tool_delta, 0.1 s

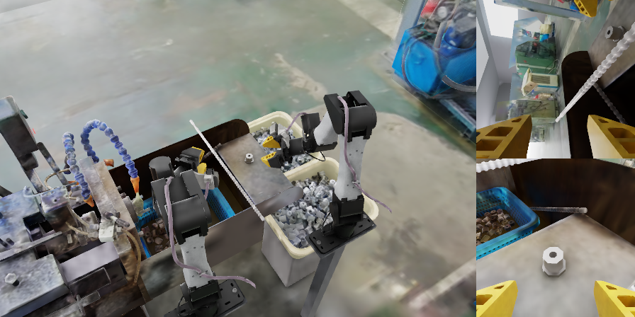R 100 1053 905, -93 35 9, 10 2 99, 60. L -105 950 785, 51 18 84, 8 96 -26, 43. Camera 1105, 0 77 64, 100 -1 0

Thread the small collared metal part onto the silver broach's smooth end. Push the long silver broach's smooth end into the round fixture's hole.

R500500500500500500499 L512524514501515515499
